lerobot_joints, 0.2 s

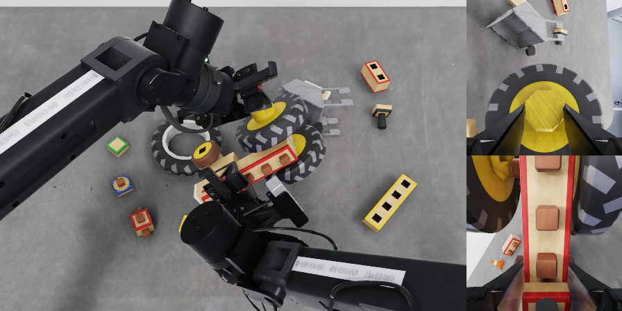R joints 63 100 53 6 55 90, 312 -8 130, 93 0 -37, -30 -57 -76, 31. L joints -35 105 100 -42 20 -45, 369 -34 231, 31 -65 -70, -8 -75 66, 34. Camera -3 2 716, 51 0 -86, 1 -100 1
{"right_j1.pos": 62.7, "right_j2.pos": 99.8, "right_j3.pos": 53.1, "right_j4.pos": 6.1, "right_j5.pos": 55.1, "right_j6.pos": 90.2, "right_grip.pos": 36, "left_j1.pos": -35.5, "left_j2.pos": 105.2, "left_j3.pos": 100.0, "left_j4.pos": -42.1, "left_j5.pos": 19.9, "left_j6.pos": -45.4, "left_grip.pos": 39}

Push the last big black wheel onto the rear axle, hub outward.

{"right_j1.pos": 62.7, "right_j2.pos": 99.8, "right_j3.pos": 52.9, "right_j4.pos": 5.9, "right_j5.pos": 55.7, "right_j6.pos": 90.6, "right_grip.pos": 0, "left_j1.pos": -36.3, "left_j2.pos": 108.7, "left_j3.pos": 109.4, "left_j4.pos": -51.1, "left_j5.pos": 9.1, "left_j6.pos": -53.5, "left_grip.pos": 0}
